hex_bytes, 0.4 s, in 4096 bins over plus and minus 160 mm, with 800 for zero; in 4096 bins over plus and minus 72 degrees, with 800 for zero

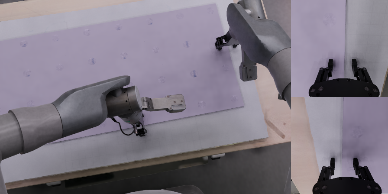R 253 1108 502, -3 99 13, -98 0 -20, 40. L -12 1109 256, 17 98 3, 20 0 -98, 40. Camera 1126, 0 96 29, 100 0 0

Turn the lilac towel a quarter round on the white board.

7F28098167FC8008026F08067F980B8008008006D6
